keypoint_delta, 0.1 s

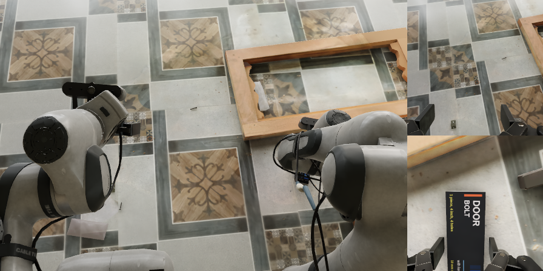R 364 1176 392, 1 100 -1, 98 -1 -20, 65. L -212 793 363, 5 88 48, 100 -1 -9, 89. Camera 1192, 1 92 39, 100 -1 0

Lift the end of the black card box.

R502499501495501501503501499
